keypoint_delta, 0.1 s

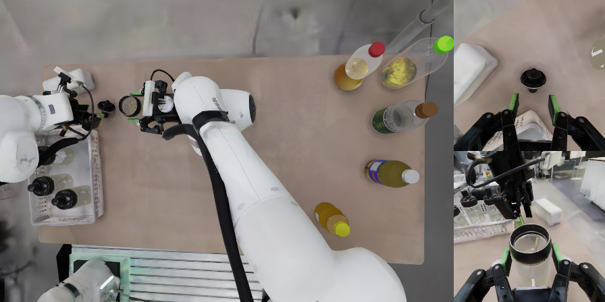R -361 739 130, -97 25 7, 7 0 100, 63. L -506 774 125, 11 98 18, 86 0 -52, 48. Camera 852, -14 99 1, 99 14 0

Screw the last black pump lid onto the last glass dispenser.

R525494488505501532496501453 L500500500
